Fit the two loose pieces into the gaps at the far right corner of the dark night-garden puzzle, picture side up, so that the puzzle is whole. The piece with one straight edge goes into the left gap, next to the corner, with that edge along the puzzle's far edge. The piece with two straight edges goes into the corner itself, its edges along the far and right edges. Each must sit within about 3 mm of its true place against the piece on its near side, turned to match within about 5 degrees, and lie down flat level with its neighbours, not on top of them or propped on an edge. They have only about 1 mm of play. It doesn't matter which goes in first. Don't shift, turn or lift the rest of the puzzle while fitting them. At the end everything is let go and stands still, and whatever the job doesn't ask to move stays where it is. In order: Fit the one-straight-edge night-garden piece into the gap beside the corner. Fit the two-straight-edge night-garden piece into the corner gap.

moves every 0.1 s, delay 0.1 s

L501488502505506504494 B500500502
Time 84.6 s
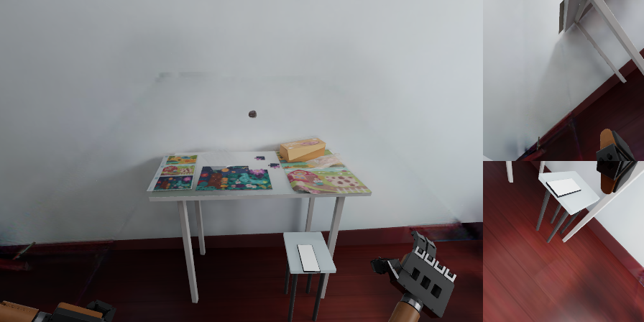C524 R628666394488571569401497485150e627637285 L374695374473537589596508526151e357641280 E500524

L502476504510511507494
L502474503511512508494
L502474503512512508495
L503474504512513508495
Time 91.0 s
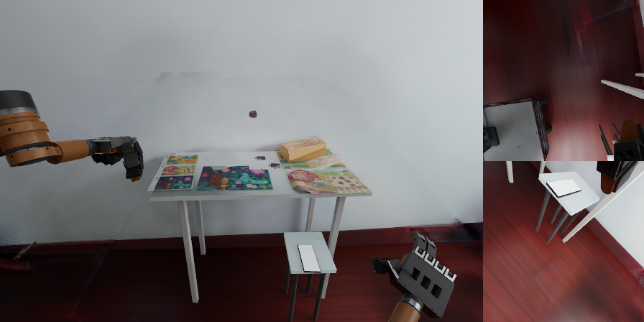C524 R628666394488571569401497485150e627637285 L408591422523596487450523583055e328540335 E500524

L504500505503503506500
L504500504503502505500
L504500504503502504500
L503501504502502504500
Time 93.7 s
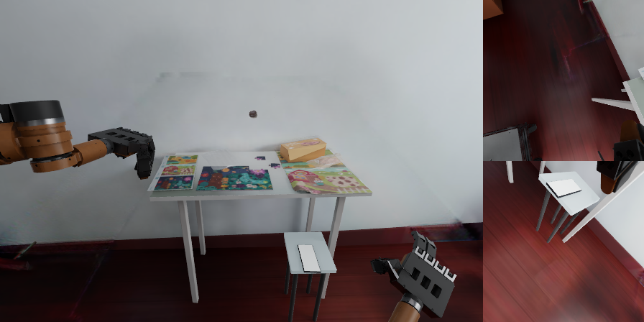C524 R629666394488571569401497485150e627637285 L413591429500600499456501590055e337535340 E500524

B519500481
B521500479
B521500478
B521500477
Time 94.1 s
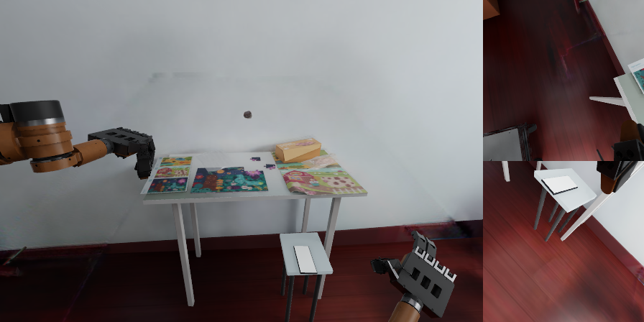C524 R629665395487571569401497484150e629636286 L413590427500600499455501589055e338534336 E500524

B521500477
B521500476
B522500476
B522499476
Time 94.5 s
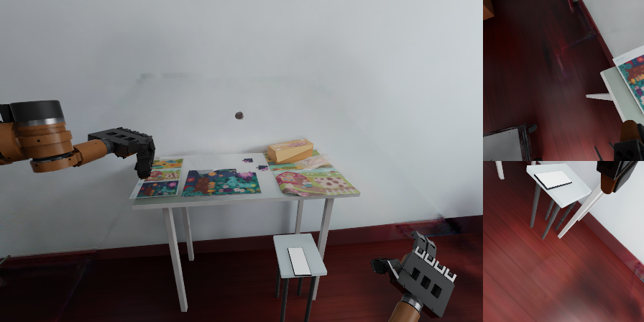C525 R626664399487571569401497483150e626635290 L410589430500600499454501589055e335533339 E500524

B522499476
B522499476
B522499476
B522499476
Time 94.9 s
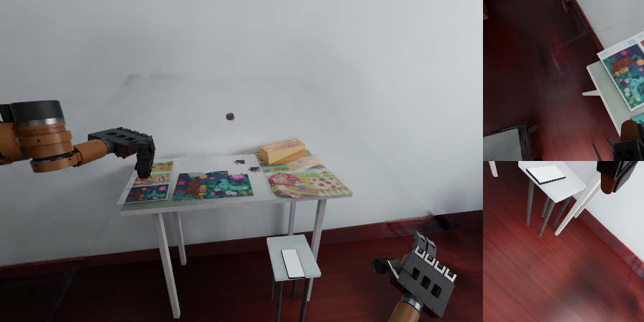C524 R629665396487571569401497485150e628636287 L413590430500600499456501590055e338534341 E500524

B522499476
B522499476
B521499476
B521499476
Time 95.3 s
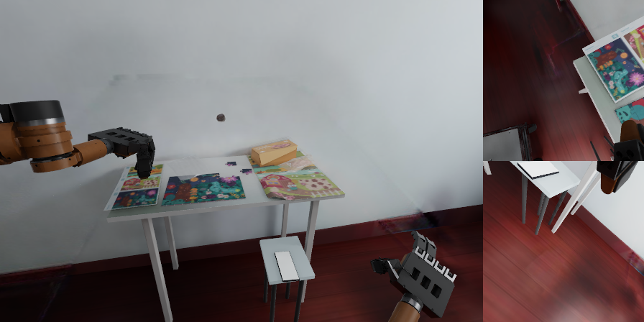C524 R629664397487571569401497484150e628635288 L413589430500600499455501589055e337533340 E500524

B521499476
B522499477
B522499477
B522499476
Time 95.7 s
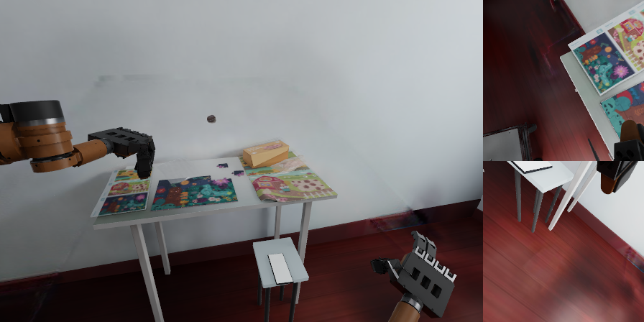C524 R627669394487571569401497484150e626640285 L411594427500600499455501589055e336538336 E500524

B522499476
B522499476
B522499476
B522499476
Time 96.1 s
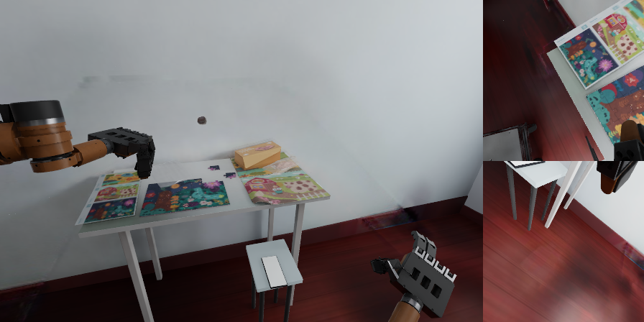C525 R632665396487571569401497484150e632635287 L416589428500600499455501589055e341534337 E500524

B522499476
B522499476
B521499476
B521499476
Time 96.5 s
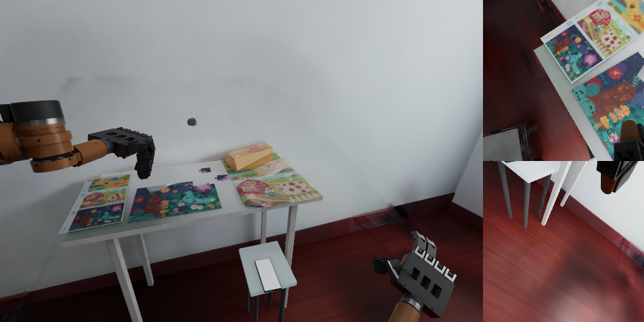C525 R632666396487571569401497484150e632637287 L416590429500600499455501589055e341535338 E500524

B521499476
B522499477
B522499477
B522499477
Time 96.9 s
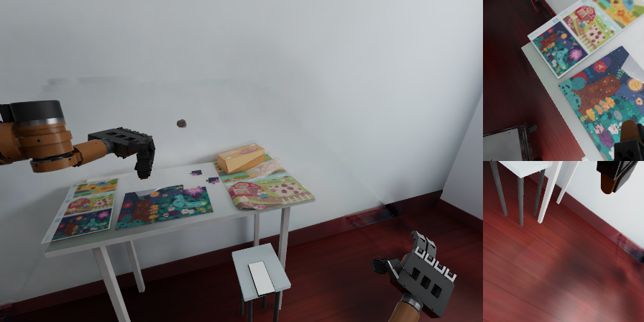C524 R630668397487571569401497484150e629639288 L414593430500600499455501589055e339537340 E500524

B522499476
B522499476
B522499476
B522499476
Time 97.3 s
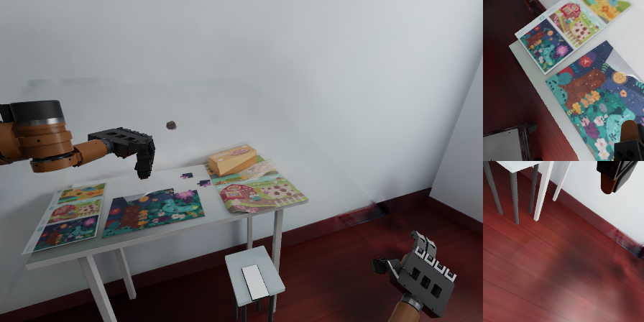C525 R631667396487571569401497484150e630638287 L415591429500600499455501589055e340536338 E500524

B522499476
B522499476
B522499476
B522499476
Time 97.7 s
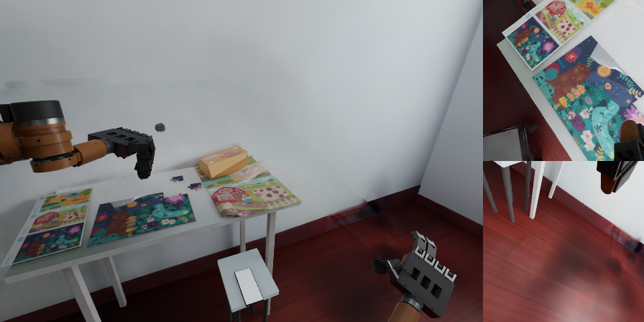C525 R630667396487571569401497484150e630638287 L414591429500600499455501589055e339536338 E500524

B522500476
B522500476
B522500476
B522500476
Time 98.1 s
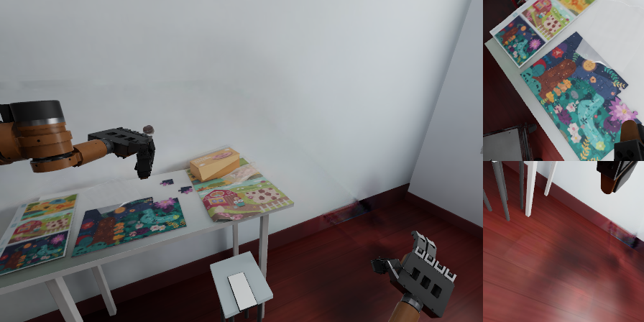C525 R629666395487571569401497484150e629637286 L413591428500600499455501589055e338535338 E500524

B522499477
B522499477
B521499476
B521499476
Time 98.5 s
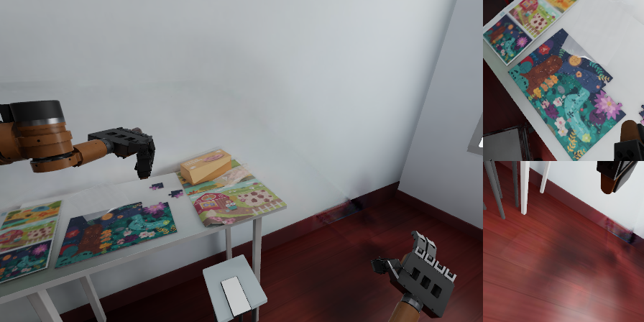C525 R631668395487571569401497484150e630639286 L415593428500600499455501589055e340537338 E500524

B521500476
B522500476
B522500476
B522500476
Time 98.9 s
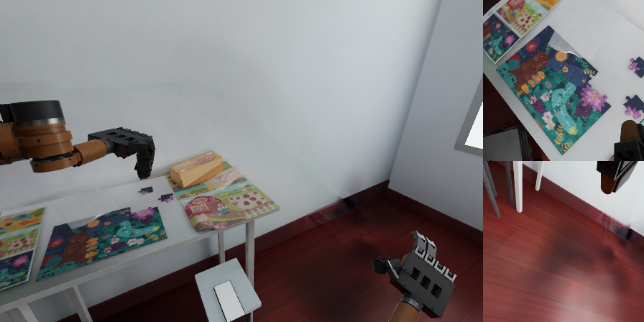C524 R628670395487571569401497484150e629641286 L412595426500600499455501589055e338539336 E500524

B522499476
B522499477
B522499477
B517500482
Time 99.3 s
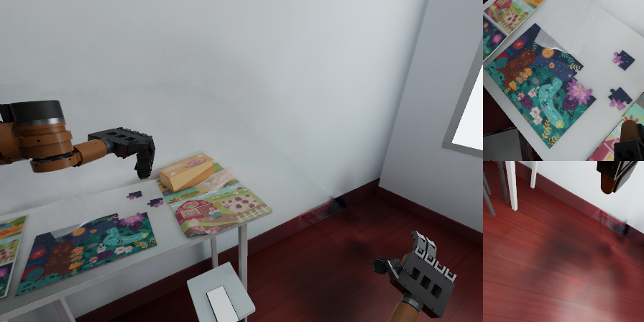C525 R632668392487571569401497485150e631639283 L416593426500600499456501590055e340537336 E500524

B512500487
B507500491
B504500495
hold
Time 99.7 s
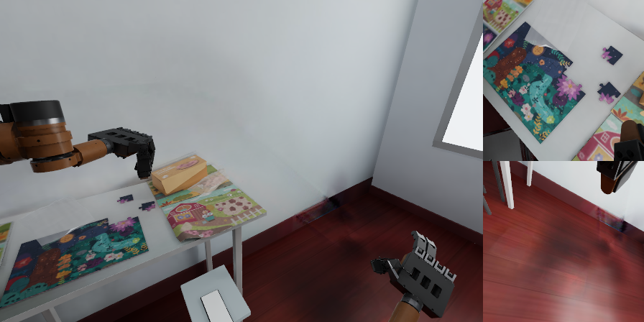C525 R628668393487571569401497485150e627638284 L412592427500600499456501590055e337537337 E500524

hold
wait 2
L499506501502499503500
L498511503503497505500
L499514504503497505500
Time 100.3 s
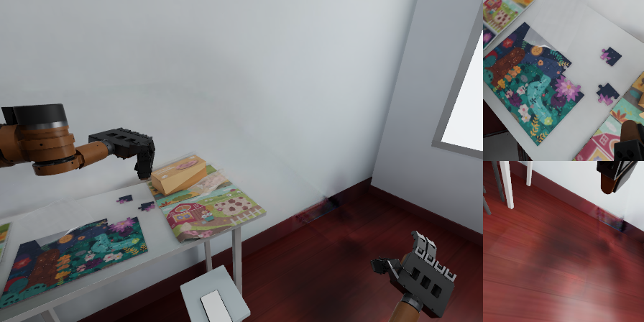C525 R628668393487571569401497485150e627638284 L412594428498600501454498589055e338537338 E500524

L499514504503497505500
L499514504502497505500
L500508502501499503500
L499508503502499503500
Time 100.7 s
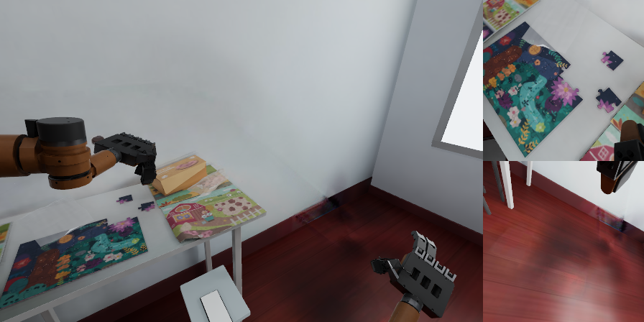C525 R628668393487571569401497485150e627638284 L411599429491599505451491587055e345537341 E500524

L498512505503497504500e516498505
L498514504502497505500e519499506
L497513505502498505500
L498514505502498504500
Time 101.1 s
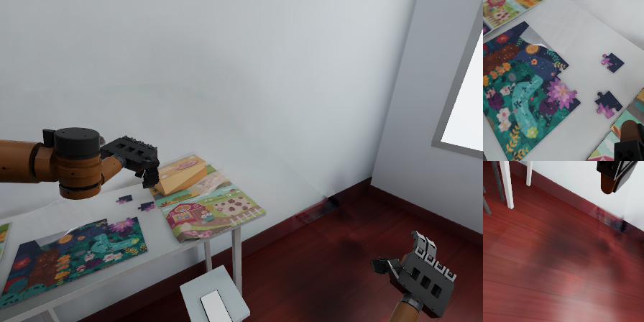C525 R628668393487571569401497485150e627638284 L410603431485599508448485584055e350537343 E500524

L498512504502498504500
L498511504502498504500
L498512505502498503500
L498514505502498503500
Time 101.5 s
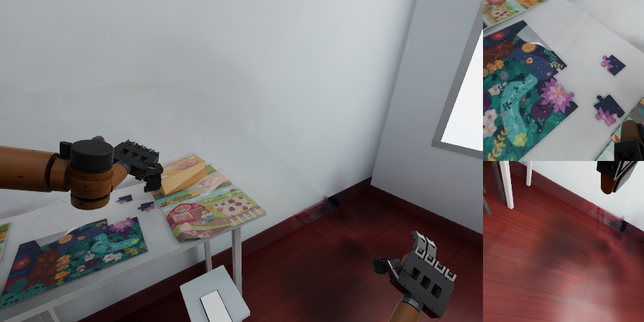C525 R628668393487571569401497485150e627638284 L409608434479597511447479582055e356540345 E500524

L497514505502498504500e516505504
L498513505501498503500e516504504
L498511505501498503500
L498508504
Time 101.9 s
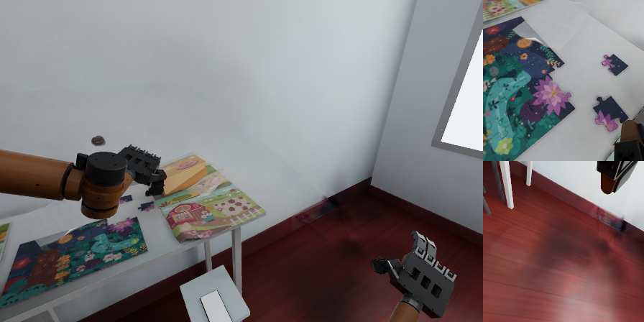C525 R628668393487571569401497485150e627638284 L409613436475596513445475580055e361543347 E500524

L498508503
L498508504
L498508504
L498507503
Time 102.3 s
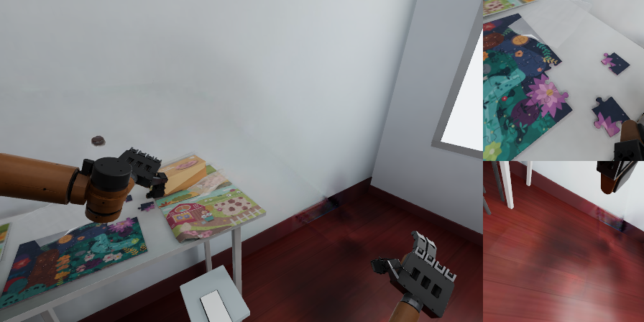C525 R628668393487571569401497485150e627638284 L408616438474596513445474579055e363545348 E500524

L498506503
L499506503
L499505503
L499505502
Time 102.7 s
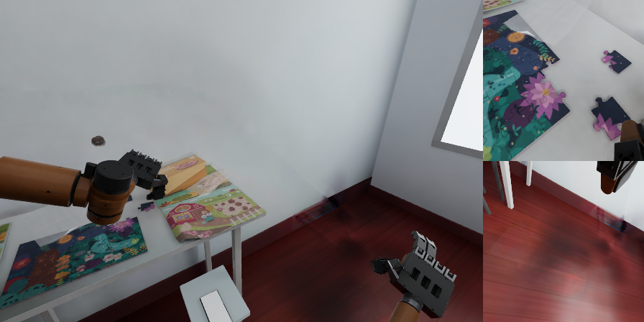C525 R628668393487571569401497485150e627638284 L407619439474596513445474579055e363547348 E500524

L498504502
L499504502
L499504502
L499503501
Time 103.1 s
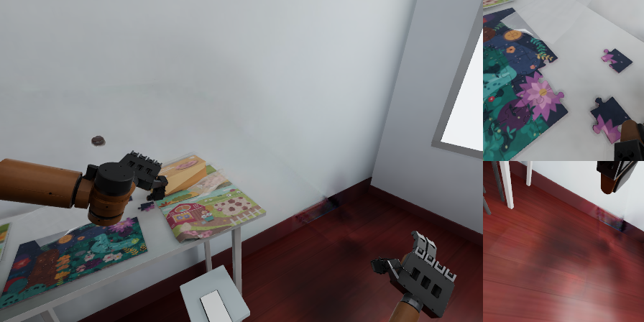C525 R628668393487571569401497485150e627638284 L407620440474596513445474579055e363548348 E500524

L499503501
L499503501
L499502501
L500502501
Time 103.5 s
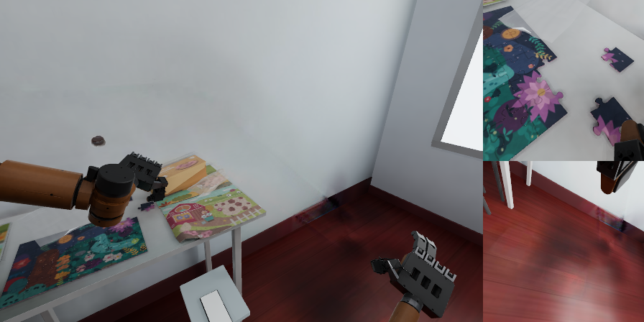C525 R628668393487571569401497485150e627638284 L406621440474596513445474579055e363549349 E500524

L500503502
L499503502
L499502501
L499502501
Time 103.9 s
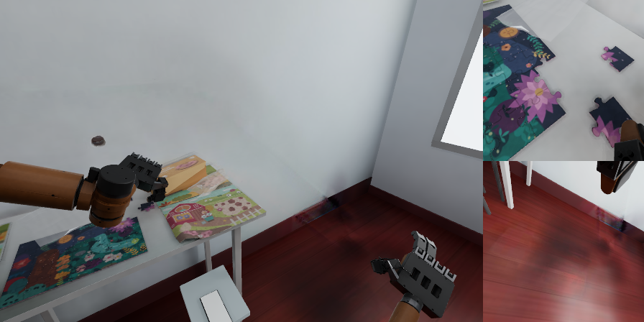C525 R628668393487571569401497485150e627638284 L406622441474596513445474579055e363550349 E500524

L499502501
L499502501
L500502501
L500502501
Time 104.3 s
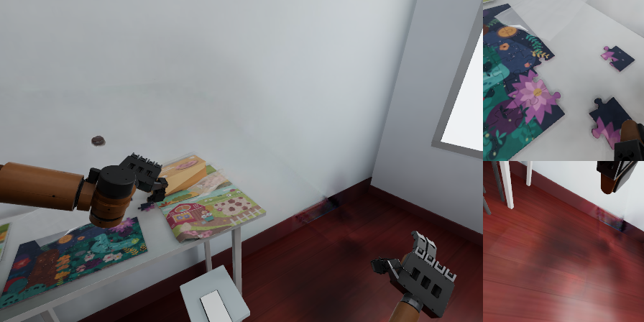C525 R628668393487571569401497485150e627638284 L406623441474596513445474579055e363550349 E500524

hold
hold
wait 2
L499501499500501500489
L499501498500501499489
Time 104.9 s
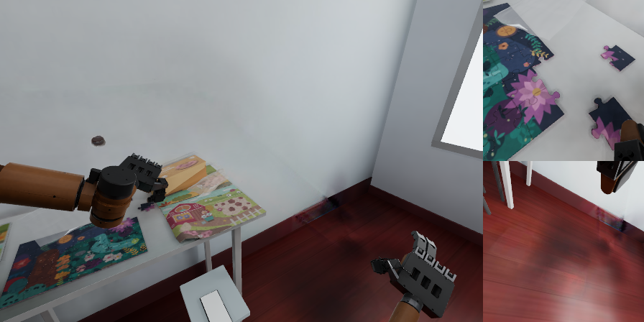C525 R628668393487571569401497485150e627638284 L406624441474596513445474580050e363551349 E500524

L499501498500501499500
L499502498500502499500
L499502498500502498500
L498501498499502498500
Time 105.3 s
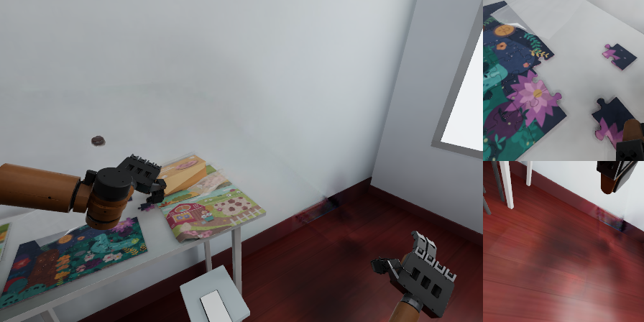C525 R628668393487571569401497485150e627638284 L406624441476596514446475581045e361551349 E500524

L498501498
L499501498500502499500
L499502498500502498500
L498501499
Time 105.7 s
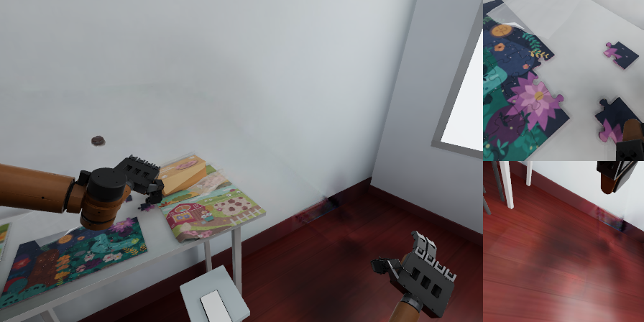C525 R628668393487571569401497485150e627638284 L405624440478597513448477582045e358550348 E500524

L499501498499502499492
L499502498499502499492
L498501498500502499500
L499501498500502498500
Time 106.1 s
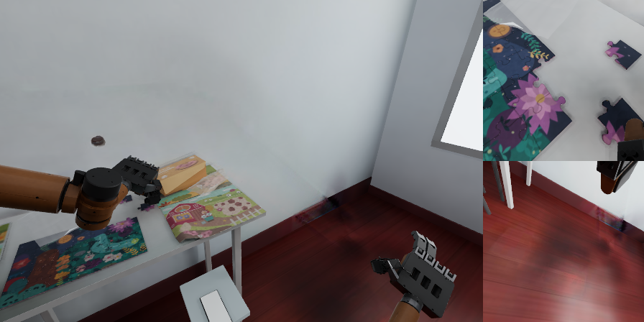C525 R628668393487571569401497485150e627638284 L405625439480597513450478584036e355550348 E500524

L499502498
L499502498499502499500
L499501498499502498500
L498501498500502498500
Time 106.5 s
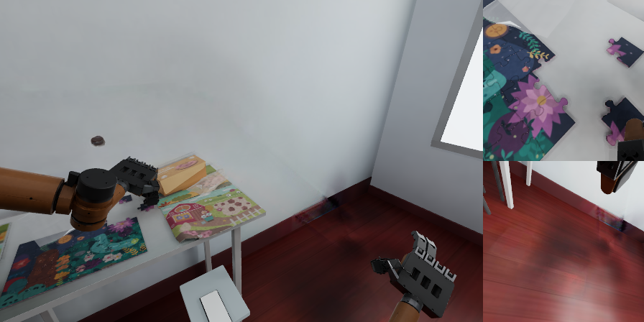C525 R628668393487571569401497485150e627638284 L404625438483598513451480585036e353551347 E500524

L499502498
L499501498500501499500
L499501498499502498493
L499502498499502498493
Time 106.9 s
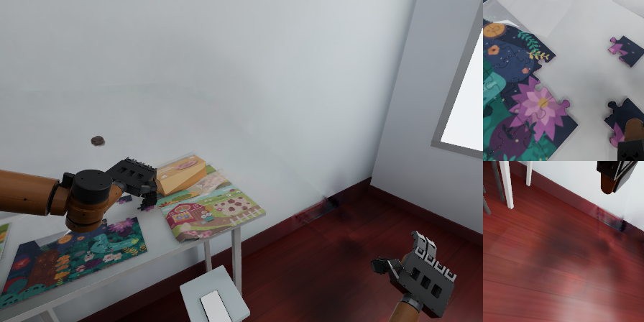C525 R628668393487571569401497485150e627638284 L404626438485598513453482586033e350551346 E500524

L498501498
L499501498500502499500
L499502498500503499500e488506497
L498502498499502499500e488507497
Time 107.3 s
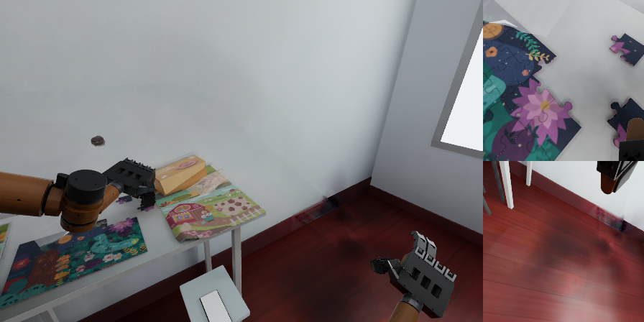C525 R628668393487571569401497485150e627638284 L404626437487598513455483588029e347551345 E500524

L499502497499501498500
L499501497500502498500
L499501498
L499501499499501499500
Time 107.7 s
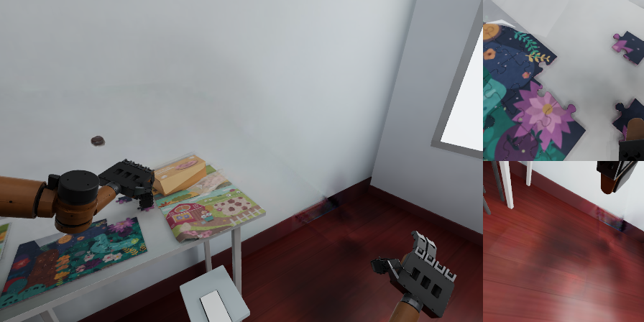C525 R628668393487571569401497485150e627638284 L403627436490599512457485589030e343553344 E500524

L500502499
L500503499
L500503499
L500502499e496507499
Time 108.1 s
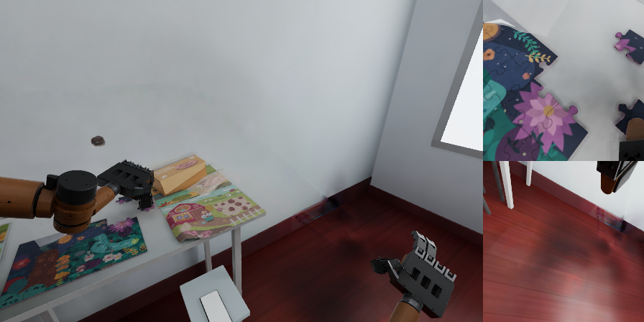C525 R628668393487571569401497485150e627638284 L403627436490599511457486589030e342554344 E500524

L500502500e495507499
L500503500
L500503499
L501503499
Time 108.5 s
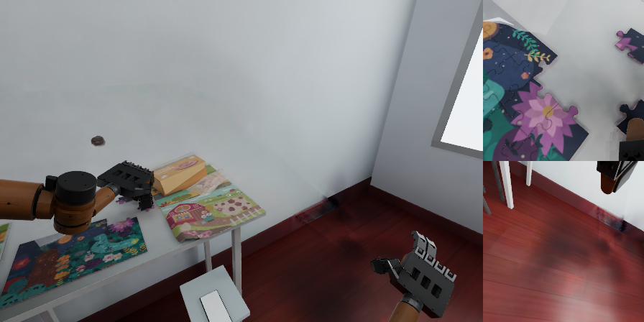C525 R628668393487571569401497485150e627638284 L403628436490599511457486589030e341556344 E500524

L501503500
L500502500
L500502499
L500503499
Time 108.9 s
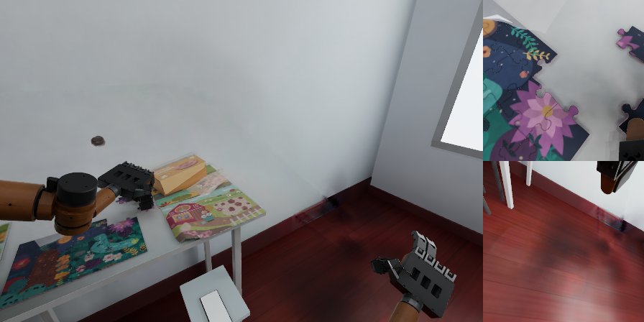C525 R628668393487571569401497485150e627638284 L403629436490599511457486589029e341556344 E500524

L500503499
L500500500
L500500500
hold
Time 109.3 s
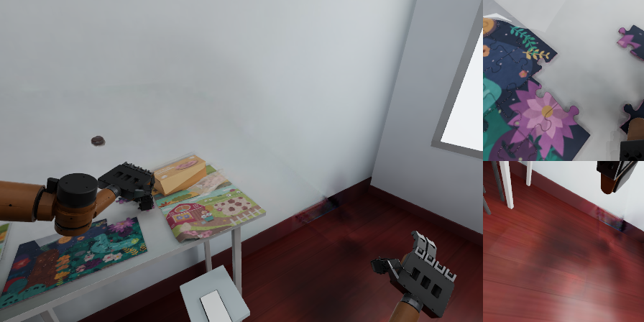C525 R628668393487571569401497485150e627638284 L403629436491599511457486589029e341556344 E500524

hold
hold
L500501500
L500502500
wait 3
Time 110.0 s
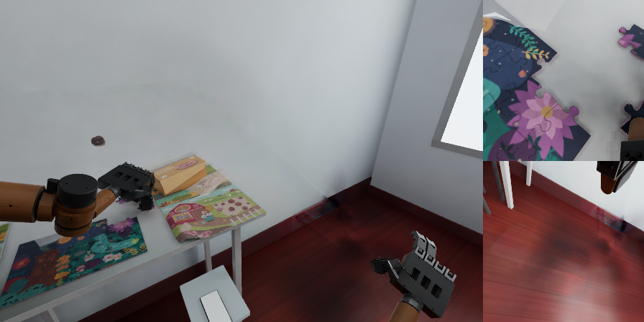C525 R628668393487571569401497485150e627638284 L403630436491599511457486589029e341557344 E500524

hold
L494501498500498499500
L489501496500495499500
L487501495500494500500
L492500496
L493500496500497500500
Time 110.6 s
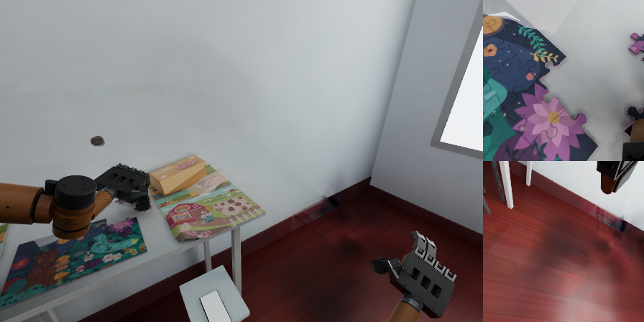C525 R628668393487571569401497485150e627638284 L399630435491599511452486586029e340557344 E500524

L489501496500495500500
L488501495500495500500
L493501497
L493500497500497500500
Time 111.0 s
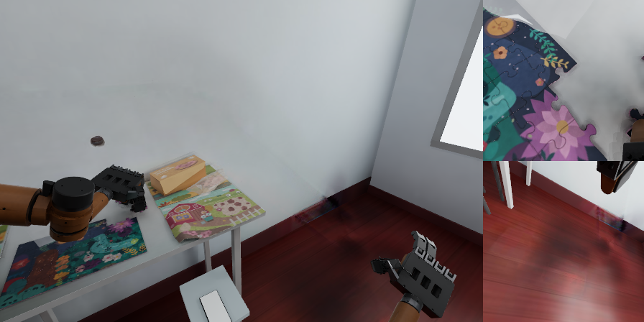C525 R628668393487571569401497485150e627638284 L394630433490599510446486583029e340557343 E500524

L488500495500495500500
L487501494499494500500
L493501497499497500500
L494500497500498500500
